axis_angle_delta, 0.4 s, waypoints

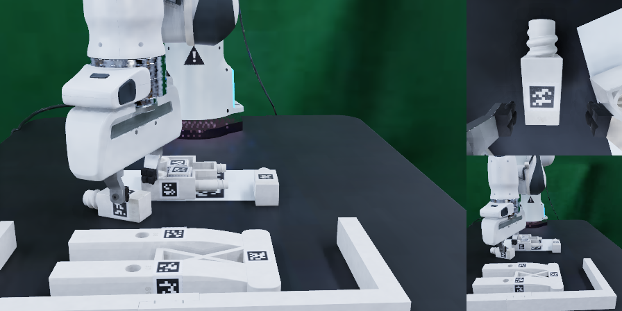R 410 -84 43, -1 1 -100, -89 45 1, 57. Camera 1068 -26 277, -95 9 -29, 9 100 0

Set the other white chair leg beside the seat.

position: 1.0 -0.4 -2.3; rotation: -0.41 -0.11 -0.91 0.6; gripper: 1.6
